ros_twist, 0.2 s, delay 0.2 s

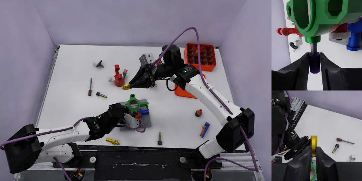R 241 27 330, -22 96 -17, 96 24 12, 6. L 242 93 119, 74 -41 -53, -60 -6 -80, 17. Camera -166 15 965, 51 0 -86, 0 -100 0

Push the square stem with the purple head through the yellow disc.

right_twist: {linear: {x: 0.000, y: 0.000, z: 0.000}, angular: {x: 0.00, y: 0.00, z: 0.00}}
right_gripper: {position: 0.000}
left_twist: {linear: {x: -0.004, y: 0.043, z: 0.000}, angular: {x: 0.00, y: 0.00, z: 0.00}}
left_gripper: {position: 0.000}
